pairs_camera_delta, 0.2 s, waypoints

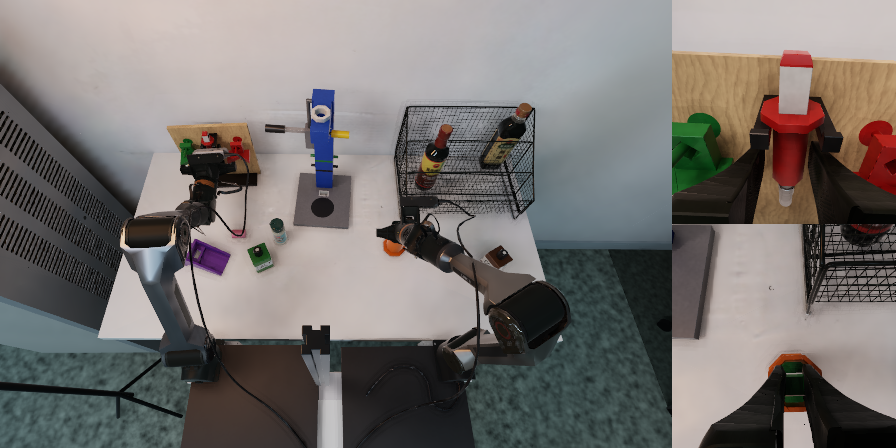R 170 15 953, -2 -7 100, 100 1 2, 14. L -344 -207 1001, -7 -81 58, 100 -6 4, 31. Camera 965, 2 -46 -89

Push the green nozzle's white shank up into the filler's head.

R: position x=+0 y=+0 z=+0 rotation rx=-0.1 ry=+0.0 rz=+0.1 grip=-13 | L: position x=+1 y=+2 z=-2 rotation rx=+0.0 ry=-0.1 rz=+0.2 grip=-1
